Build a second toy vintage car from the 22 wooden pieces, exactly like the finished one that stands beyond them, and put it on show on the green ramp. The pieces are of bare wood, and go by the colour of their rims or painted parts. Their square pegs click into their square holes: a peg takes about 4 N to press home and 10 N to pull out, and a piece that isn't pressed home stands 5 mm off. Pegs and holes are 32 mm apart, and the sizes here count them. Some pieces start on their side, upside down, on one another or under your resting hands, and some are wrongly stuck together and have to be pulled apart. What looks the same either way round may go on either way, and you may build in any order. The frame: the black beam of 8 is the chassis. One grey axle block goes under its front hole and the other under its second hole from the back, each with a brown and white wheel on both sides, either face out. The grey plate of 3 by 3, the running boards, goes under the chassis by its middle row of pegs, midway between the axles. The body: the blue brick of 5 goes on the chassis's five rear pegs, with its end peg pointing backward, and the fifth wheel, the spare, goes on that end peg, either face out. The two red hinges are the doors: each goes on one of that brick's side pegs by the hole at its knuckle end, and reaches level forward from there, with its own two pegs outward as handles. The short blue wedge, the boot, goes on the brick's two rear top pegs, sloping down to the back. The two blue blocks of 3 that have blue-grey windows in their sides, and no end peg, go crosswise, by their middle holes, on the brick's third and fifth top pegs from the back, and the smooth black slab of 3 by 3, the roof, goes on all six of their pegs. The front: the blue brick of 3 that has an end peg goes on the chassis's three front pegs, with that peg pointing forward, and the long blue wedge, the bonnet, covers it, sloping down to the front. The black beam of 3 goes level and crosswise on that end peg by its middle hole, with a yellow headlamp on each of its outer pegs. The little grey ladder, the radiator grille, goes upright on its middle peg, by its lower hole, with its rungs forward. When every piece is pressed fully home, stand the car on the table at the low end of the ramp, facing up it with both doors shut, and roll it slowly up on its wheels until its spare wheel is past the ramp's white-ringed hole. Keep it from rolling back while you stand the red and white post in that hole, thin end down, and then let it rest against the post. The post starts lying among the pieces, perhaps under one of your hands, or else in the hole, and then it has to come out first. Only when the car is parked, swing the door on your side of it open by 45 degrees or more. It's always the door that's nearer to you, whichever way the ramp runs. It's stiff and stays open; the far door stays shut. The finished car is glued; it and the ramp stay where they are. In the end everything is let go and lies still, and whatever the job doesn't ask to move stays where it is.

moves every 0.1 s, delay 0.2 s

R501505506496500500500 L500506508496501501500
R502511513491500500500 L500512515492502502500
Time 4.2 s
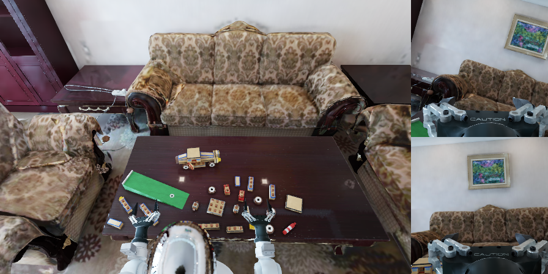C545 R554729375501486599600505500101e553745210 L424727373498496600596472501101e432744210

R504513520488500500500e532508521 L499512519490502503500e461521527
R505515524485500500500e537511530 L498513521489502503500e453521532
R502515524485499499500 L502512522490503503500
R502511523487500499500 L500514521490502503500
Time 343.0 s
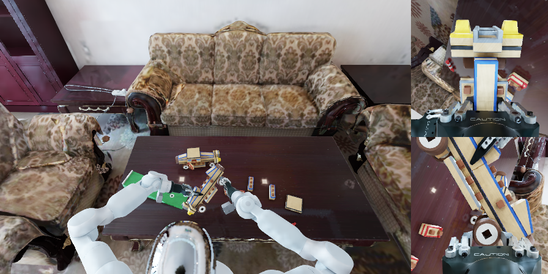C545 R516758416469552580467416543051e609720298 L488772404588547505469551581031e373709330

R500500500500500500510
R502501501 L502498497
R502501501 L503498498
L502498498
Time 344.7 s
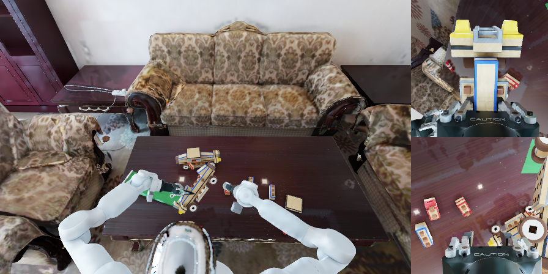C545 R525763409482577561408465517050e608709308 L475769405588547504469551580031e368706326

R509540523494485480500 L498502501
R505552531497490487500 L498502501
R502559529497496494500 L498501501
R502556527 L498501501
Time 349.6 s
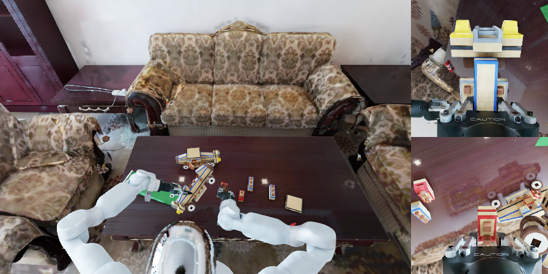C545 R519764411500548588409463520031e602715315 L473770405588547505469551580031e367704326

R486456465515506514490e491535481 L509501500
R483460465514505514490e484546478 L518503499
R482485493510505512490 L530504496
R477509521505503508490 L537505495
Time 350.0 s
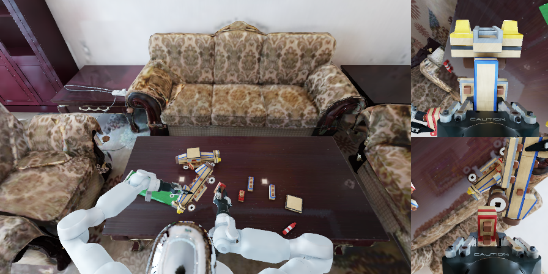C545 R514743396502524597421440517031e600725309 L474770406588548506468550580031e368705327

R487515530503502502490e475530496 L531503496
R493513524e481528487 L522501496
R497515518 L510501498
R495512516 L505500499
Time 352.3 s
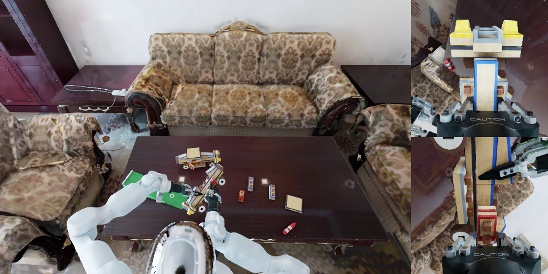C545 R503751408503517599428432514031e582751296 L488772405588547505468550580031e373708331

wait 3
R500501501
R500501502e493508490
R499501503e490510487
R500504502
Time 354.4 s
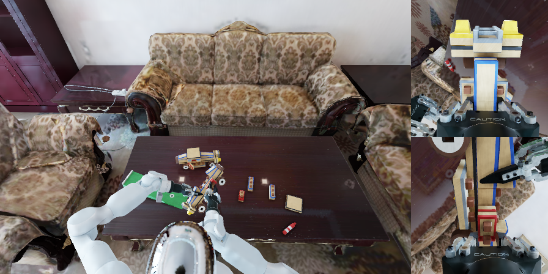C545 R503753410503517599428432514031e575757289 L488772404588547504469551581031e373708331

R499504501 L505496496
R499503501 L505496496
R499502501 L505496496
R499503500 L505496496
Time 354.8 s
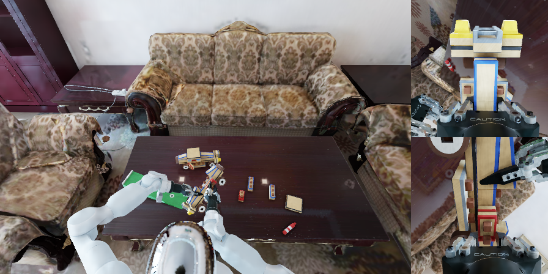C545 R503753410503517599428432514031e574758288 L488772404588547505469550581031e373708331

R499503500 L505495496
R499502500 L505495496
R500502501 L505496496
R500502501 L505496496
R500501500 L502497498
R500500500 L500499499500501500490
hold
R501500499 L500501500500500501490
R501499499e496503494 L498502501
R501498499e496504493 L497502502500499501490
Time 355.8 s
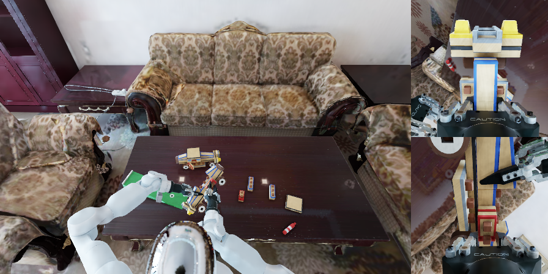C545 R503753410503517599428432514031e574758288 L488772404589546504470551581031e373708331

R501498499501500501490 L496503504
R500498500 L496503503
L495503503
L496503503
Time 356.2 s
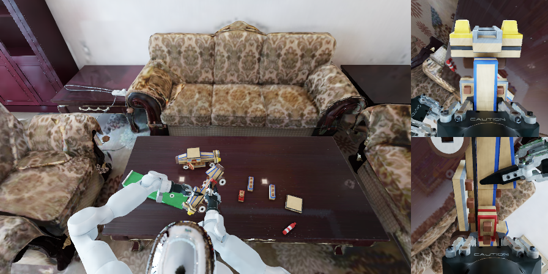C545 R503753410503517598429431514031e573759286 L488772404589546504470551581031e373708331

L496503503
L496503503
L496503503
L496503503
L497502502
L497502502
L497502502
L498502502
L498501502
R500500500 L499501500
L500501499500501500490
R500500500500500500514
R501500500500500500509
R501500500500500500506
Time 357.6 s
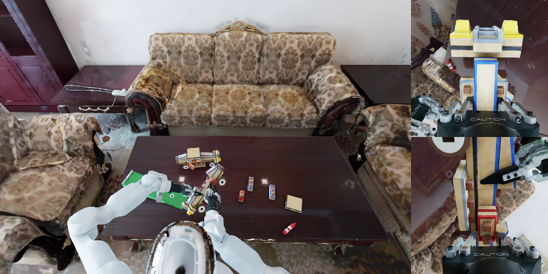C545 R503753410503517599429431514031e573759286 L488772404588546504470551581031e373708331

R500503500 L504496497
R500503500 L504496497
R500502500 L504497497
R499500488 L503498499
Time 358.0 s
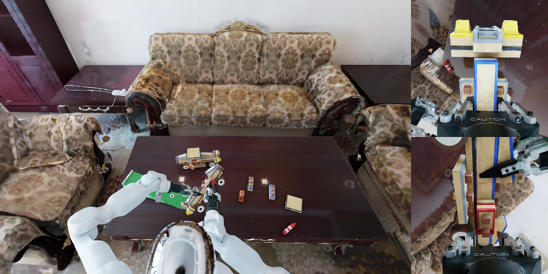C545 R503752410503516599429431513039e573759285 L487773405588547504469550581031e373708331

R499497476 L502498500
R501497469497500503540
R505497468495500505540e503502474
R518501485488501512531e506499483
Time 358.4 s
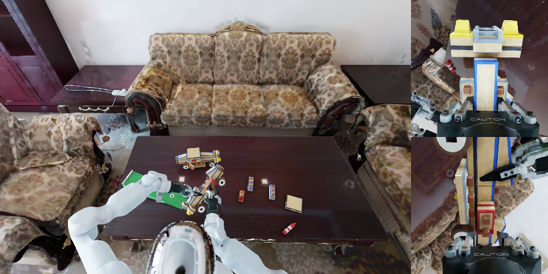C545 R503752404503517598429431514044e574759283 L488773404588547504470551581031e373708331

R531507502480502519512
R542501514479504520500
R544500517478505521500
R546502519477507520500 L498500501507501500490
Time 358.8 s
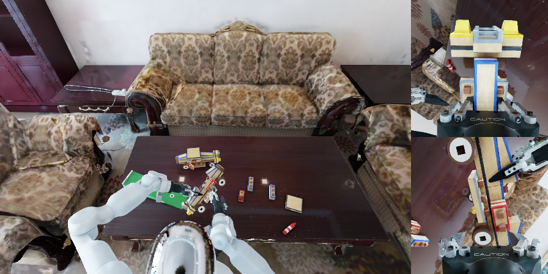C545 R511756399498540591445423533080e577758279 L488773405588547504470551581031e373708331

R548503520476509519500 L497500502514502501490
R540503517480508515500 L494502502524504502490
R532501515485507510500 L494503502531506503490
R530506513481508511500e523472535 L493504501532506504490
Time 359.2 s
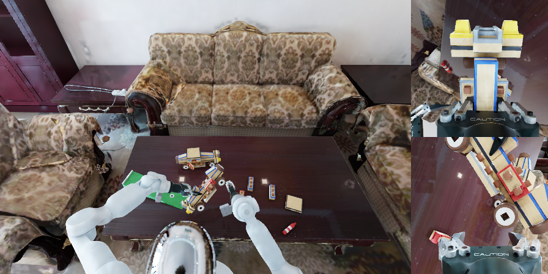C545 R528759405489568572471428563080e580754289 L487772406588547509471536589031e371708329

R534507515477510513500e550445539 L494504500533506504490
R545506518476513509500 L494503501533506505490
R545508517475513508500 L494504501532505507490
R538508514478511507500 L494503501532505508490
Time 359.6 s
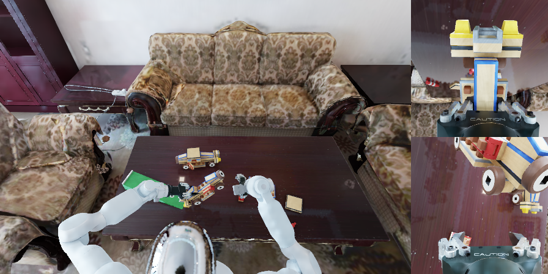C545 R539761410481584551492447585080e590741302 L483773409587543524479487597031e367707324

R536507513482511504500 L494503500532505508490
R530513512481511504500e508450528 L495502500526503507490
R531518512479511505500e500449533 L496502499520502506490
R526538513482510503500 L498500499514502504490
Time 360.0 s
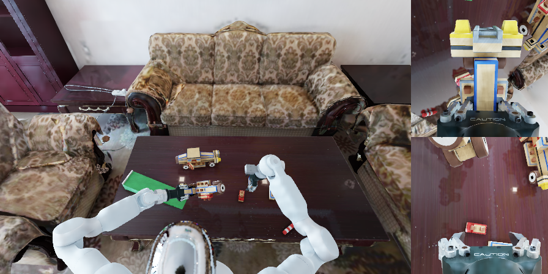C545 R551764414477594526509476597080e600719315 L480773411584539538490442581031e364707320

R514555513487508501500 L499501499510501503490
R495565505492504501500 L499501500509501503490e501479511
R490561503497502500500e485512509 L499500500508501503490e505465521
R490548500e491507505 L499500499508501504490
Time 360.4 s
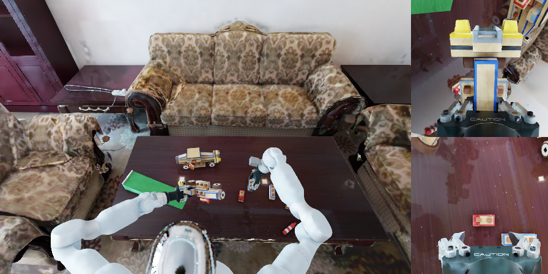C545 R558781419474596508521498598080e595710326 L479774411582536544496426567031e363705320

R493537499 L499503497508501504490
R494526500 L499504497510501504490e520458530
R495523499 L498503499511502505490e527456532
R498512499 L496505498513502508490
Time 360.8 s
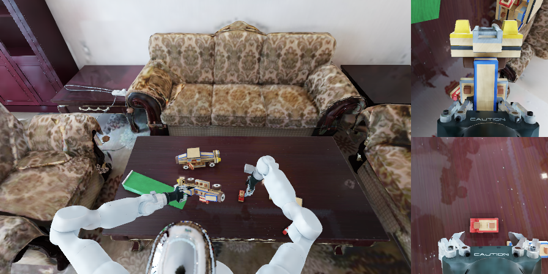C545 R554798421475596507522499598080e590715328 L478773412581534548500418557031e367690329

R499505499e501494502 L494505500515501509490
Re503491503 L494504500521502512490e553464536
R503500500 L493503501527502515490e558472534
R502500500 L493504500527502516490
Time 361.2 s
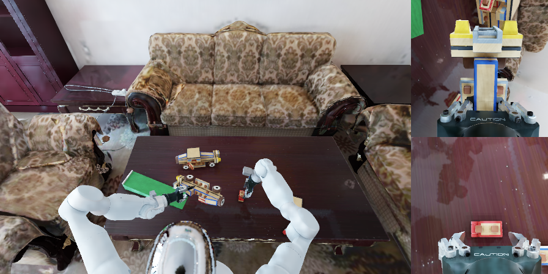C545 R552803420474596506522500598080e589716329 L477773414577532555511408538031e381674342

L492505500525501516490
L494503500519501511490e528502513
L497501498513502507490e526502511
Re502493502 L498501498507502504490
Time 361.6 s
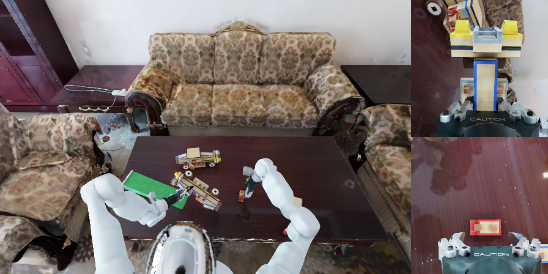C545 R553803421475597506522499598080e589714329 L474774416571526565532405502031e398669351

Re502493502 L497500499503501501490
R503499501 L498499499
hold
hold
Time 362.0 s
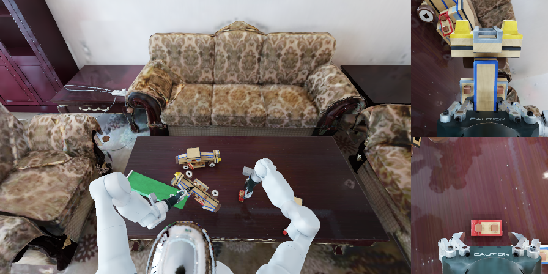C545 R553803420475597506522500598080e590713330 L474775415571524566536407494031e403669354

hold
hold
hold
hold
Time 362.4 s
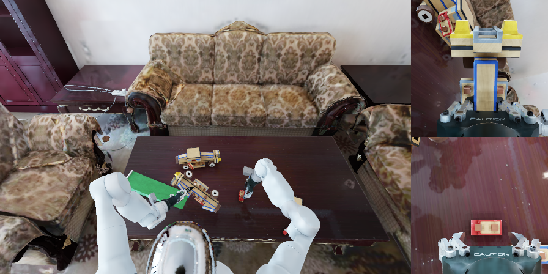C545 R553803420475597506522500598080e590713330 L474774415571523566536407493031e403669354

hold
R497509500
R495517500
R495515498
R497513498
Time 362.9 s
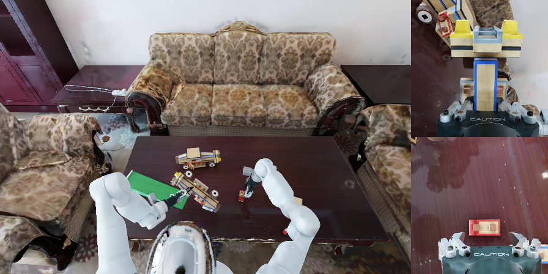C545 R552805421475597507522499597080e589713330 L474774415572523566536407493031e403669354

R497512501
R496513499
R497510499
R498508499e496498504
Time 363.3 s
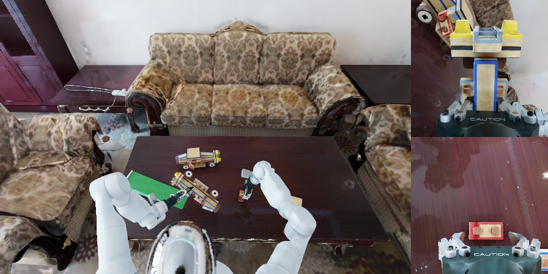C545 R551810421475596507522499598080e587715331 L474774415572523566536407493031e403669354

R498508499e496497505
R499508500
R498507501
R497506500
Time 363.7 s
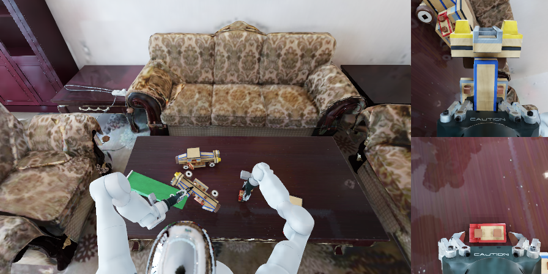C545 R550813421475597506522500598080e586715332 L474774415572523566536407493031e403669354

R498504499499499500460
R499503499499499500460
R499501499499500500460
R499501499500500500460
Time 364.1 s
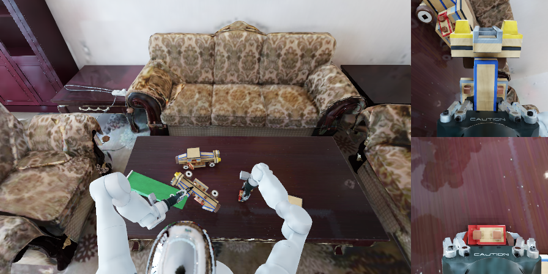C545 R550815421475597506522500598067e585716332 L474774415572523566536407493031e403669354

R499501499500500500460
R499500499500500500460
hold
hold
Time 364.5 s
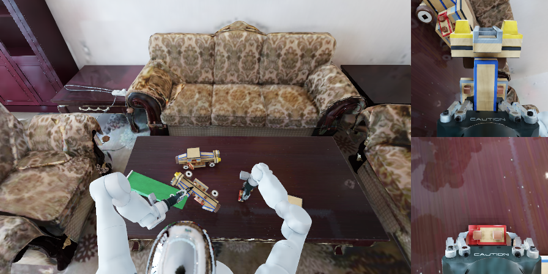C545 R550815421474597506521500598063e584716333 L474774415572523566536407493031e403669354

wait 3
R498489499500498501490
R496478499500496501490
R487460497503486502490
R477449494504477504490
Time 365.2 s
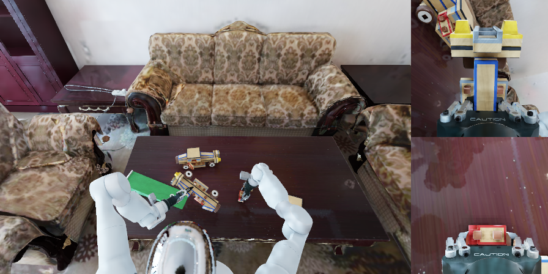C545 R549813420474596505520501598063e586715332 L474774415572523566536407493031e403669354

R471445491505473505490
R469445491505472505490
R463451487506471506490
R456455486507472507490e503477505
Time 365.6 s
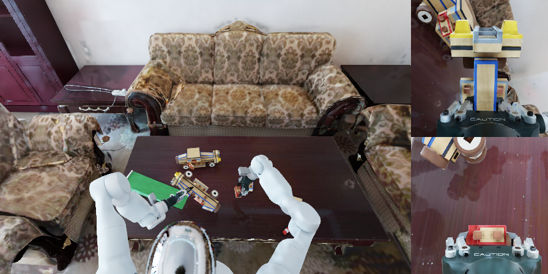C545 R540793417468595500488496599063e590708332 L474774415572523566536407493031e403669354

R450464482507472507490e501479506
R449471481508472506490
R445476479507473507490
R443477477507473507490
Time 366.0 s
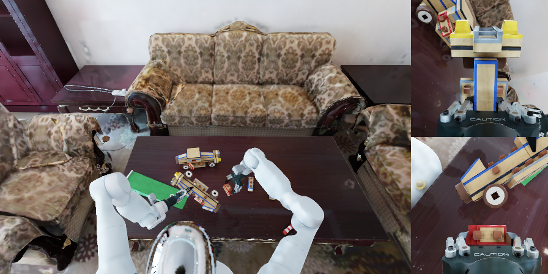C545 R522776410459591494450483585063e590700334 L474774415572523566536407493031e403669354

R449478481507476507490e490485511
R454479482506478506490e489482512
R469492489505485503490
R476502493503491503490
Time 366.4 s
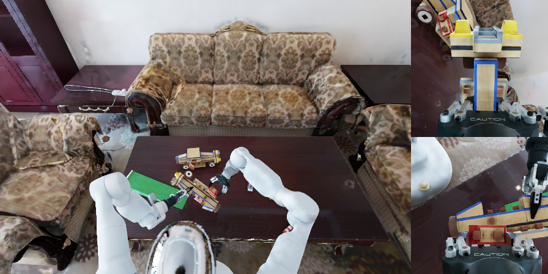C545 R501768402454588487426469559063e586698338 L474774415572523566536407493031e403669354

R487512497501496501490
R492515500e494493505
R496509500e497491504
R501502501
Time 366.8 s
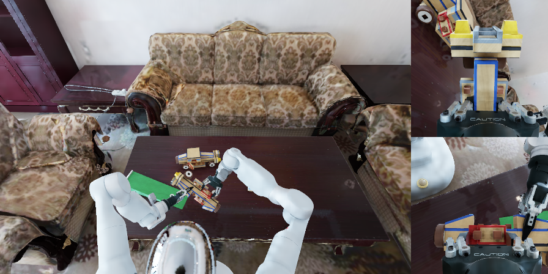C545 R492769399452587485420465549063e583697340 L474774415572523566536407493031e403669354

R500499501
R500499501
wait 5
R498502502499500500490
R497504503498500501490
R498505503497500500490
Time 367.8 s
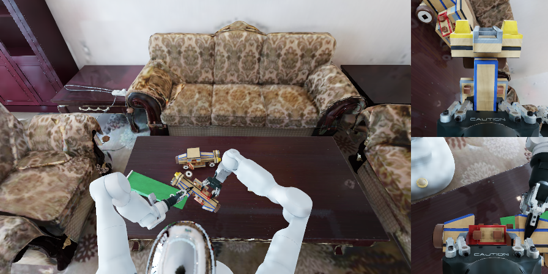C545 R491771400453587485420465549063e582695341 L474774415572523566536407493031e403669354

R499506504e492493506
R498505505e492491506
R501502504
R501501502
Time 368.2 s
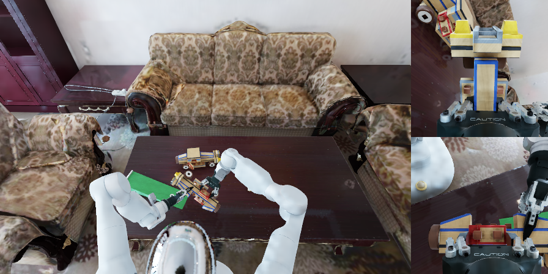C545 R490772401452586482420466550063e579694343 L474774415572523566536407493031e403669354

hold
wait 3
R500500500499499501490
R499501499499498502490
R500503500
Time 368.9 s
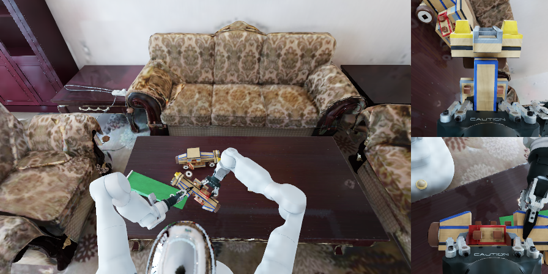C545 R490772402452586482420466550063e578693344 L474774415572523566536407493031e403669354

R499503500
R499502500e499493502
R499502500e499492502
R500503500
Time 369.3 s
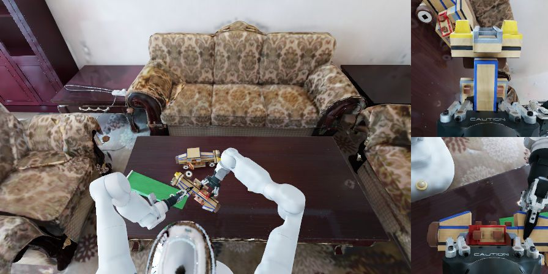C545 R489773402451585481420465549063e577694344 L474775415572523566536407493031e403669354

R498503500
R498502500
hold
hold
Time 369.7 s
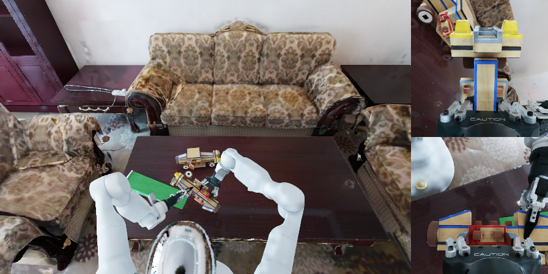C545 R489774402452585481420466549063e577692345 L473775415572523566536407493031e403669354

hold
R499502499 L502498500
R499504498 L503496500
R499504498 L503496500501500499490e519495506
R499505498 L504495500e526495508
R499506497 L505496500
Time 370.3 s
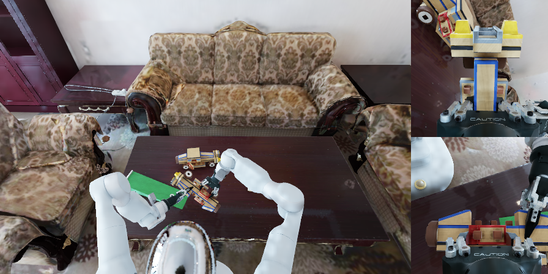C545 R489775402451585481420465549063e577692345 L473774415571523566536407493031e404669354

R498506498 L504494500500502499490
R498504498 L504494500e510497502
R499503498 L504495500e510498502
R500503498 L505495500
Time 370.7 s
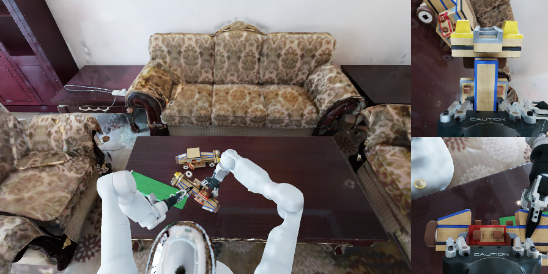C545 R489776402451585481420465549063e576693345 L473774415571523566536407494031e410668356

R500503498 L505494500
R500503498 L505494500
R500503497 L505495500
R500503497 L504495500
R500503498 L504495500
R500501499 L502498500
R500499499 L500501500500500500490
hold
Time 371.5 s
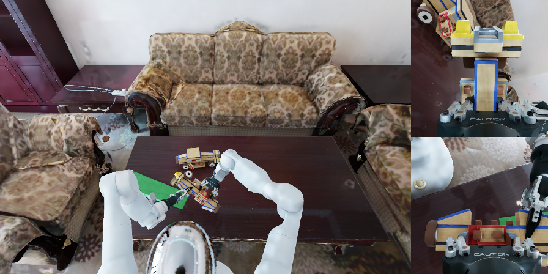C545 R489776402451585481420465549063e576693345 L473774415571523566536407493031e412668356

R500500499 L499503499
R500499500 L498504499500499501490e506500502
R500498500 L497506499e507500502
R500497499 L496508498499499502490
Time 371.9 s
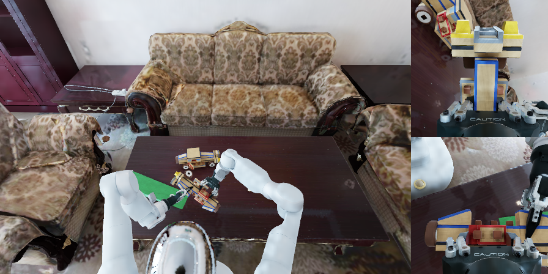C545 R489776402451585481420465549063e576693345 L474774415572523566536407493031e412668356

R500498499 L496507498
L496507499
R499498500 L495507499
R499498500 L495507499
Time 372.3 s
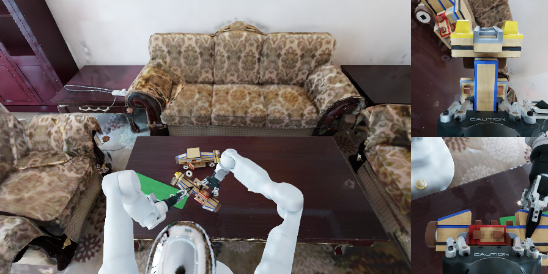C545 R489776402452585481420466549063e576693345 L474774415571522566536407493031e414668357

R499498500 L495507499
L496506499
L496505499
R499498500 L497504500
L497504500
L497504500
L497503500
L497502500
R499499500 L499501500
R499500499 L501500500
R499500499500500500514
R499500500500500500513
R499500500500500500510
R503505500 L504494500
